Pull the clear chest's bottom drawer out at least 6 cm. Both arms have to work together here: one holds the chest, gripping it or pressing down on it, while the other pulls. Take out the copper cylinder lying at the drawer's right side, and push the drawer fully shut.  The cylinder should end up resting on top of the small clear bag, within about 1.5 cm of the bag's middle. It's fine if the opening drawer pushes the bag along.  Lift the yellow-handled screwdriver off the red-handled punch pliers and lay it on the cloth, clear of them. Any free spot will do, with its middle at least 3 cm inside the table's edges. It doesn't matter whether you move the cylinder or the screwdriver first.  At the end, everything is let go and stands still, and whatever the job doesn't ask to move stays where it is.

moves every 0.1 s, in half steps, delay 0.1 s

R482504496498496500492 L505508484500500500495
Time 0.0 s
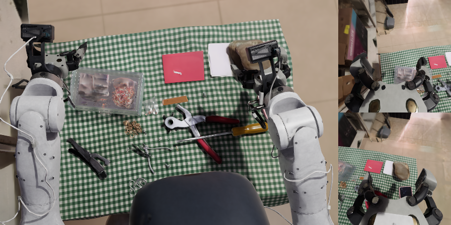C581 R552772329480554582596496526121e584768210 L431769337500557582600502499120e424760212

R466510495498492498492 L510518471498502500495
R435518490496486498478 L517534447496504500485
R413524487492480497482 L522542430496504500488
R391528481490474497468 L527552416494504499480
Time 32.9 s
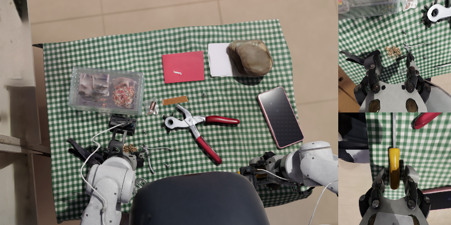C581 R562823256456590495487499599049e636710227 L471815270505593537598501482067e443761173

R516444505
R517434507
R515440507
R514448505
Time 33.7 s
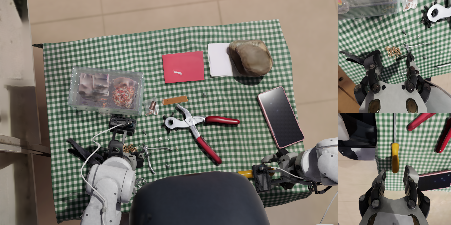C581 R567808257456590495486499599049e638698223 L471815270505593537598501482067e443761173

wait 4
L500516504500504500500
L498528506500506500500
L496532504500506502500
L496526504
L498520502498504500500
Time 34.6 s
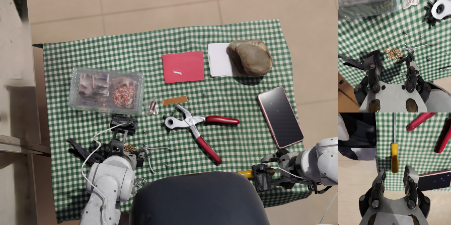C581 R567808257456590495486499599049e638698223 L470820271506593537598502479067e442761174

L500516502
L498514504
L498514500
L498514500
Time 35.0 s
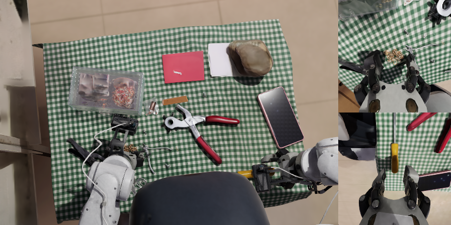C581 R567808257456590495486499599049e638698223 L470823271507593537597502477067e442761174

L500514500
L500510500500500500484
L500504500500500500484
L500500500500500500489
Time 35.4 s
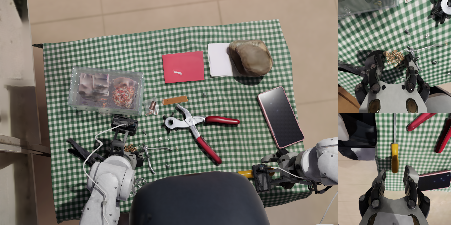C581 R567808257456590495486499599049e638698223 L470825271507593537597502477055e442761174

hold
hold
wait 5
L498486504
L497472510
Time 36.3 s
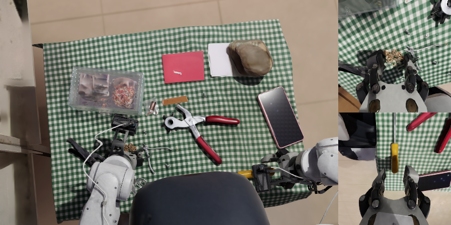C581 R567808257456590495486499599049e638698223 L470824271507593536597502477052e442762176

L499476536502494500500
L501488554502488500500
L503494558502486500500
L500500500500500500500
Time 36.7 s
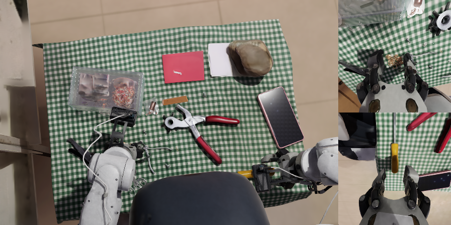C581 R567808257456590495486499599049e638698223 L470822279504593536599502484051e444763180

L500500500500500500500
L500502504
L503496512
hold
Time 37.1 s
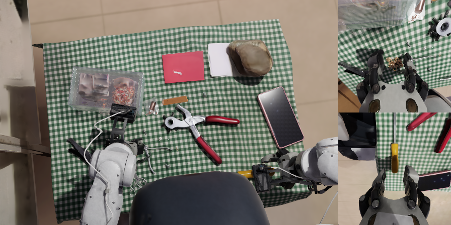C581 R567808257456590495486499599049e638698223 L470822279504593536599502484051e445764182

L500498504
L500498504
L500498504
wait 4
L501496490500500500488
L500494480502500500488
L500494472500500500469
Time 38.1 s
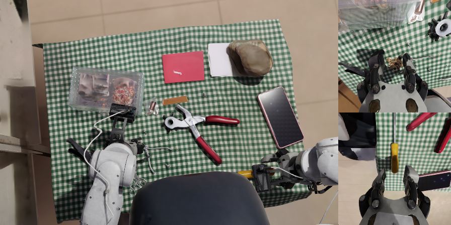C581 R567808257456590495486499599049e638698223 L470821278504593537599502484041e445763180

L500496472500500500475
L502496480500500500485
L501504484500500500491
L501510488500500500493
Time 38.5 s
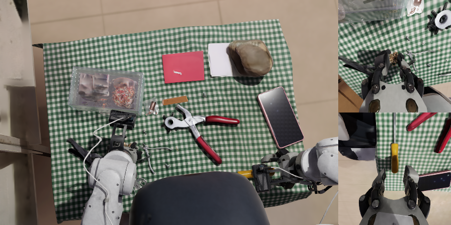C581 R567808257456590495486499599049e638698223 L470820275504592538599502484014e444762176

L501514486
L501512488
L501512490
L499514494
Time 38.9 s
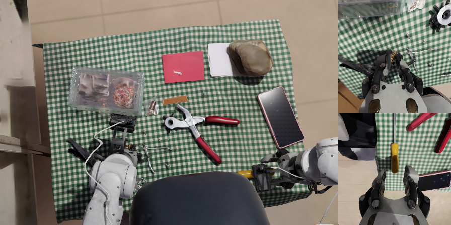C581 R567808257456590495486499599049e638698223 L470822273504592538599502484010e444762175

L500510496
L500504496
hold
hold
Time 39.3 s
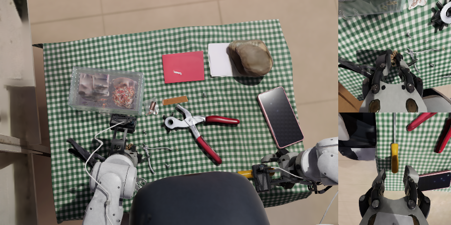C581 R567808257456590495486499599049e638698223 L470823273504592538599502484010e444762175

hold
L500504498
L500504498
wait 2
L500510498
L500510498
L498506506
L497500514
L496496520
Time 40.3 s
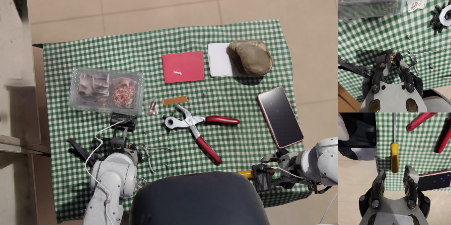C581 R567808257456590495486499599049e638698223 L470823275504592538599502484010e444762177

L496496524
L500496528
L501500530
L505504533
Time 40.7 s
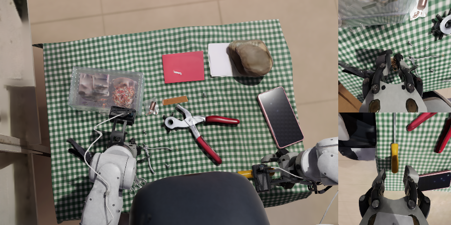C581 R567808257456590495486499599049e638698223 L470823279504593537599502484010e445763181

L505504533
L506500527
L506496523
L506500521
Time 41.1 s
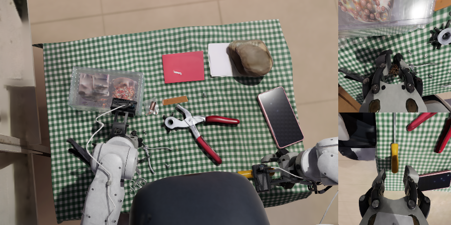C581 R567808257456590495486499599049e638698223 L471824285504593537599502484010e446764186

L505504512
L503506512
L505506514
L504504518
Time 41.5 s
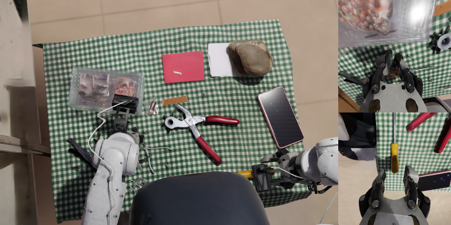C581 R567808257456590495486499599049e638698223 L471825287504593538599502484010e447765189

L505504516
L503500508
hold
hold
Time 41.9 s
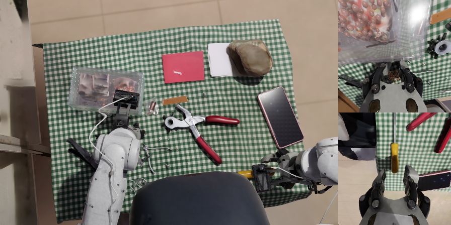C581 R567808257456590495486499599049e638698223 L472825290504592538599502484010e447765191

hold
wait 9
L497480484500498500518
L497460470500498500518
L496470455502494500530
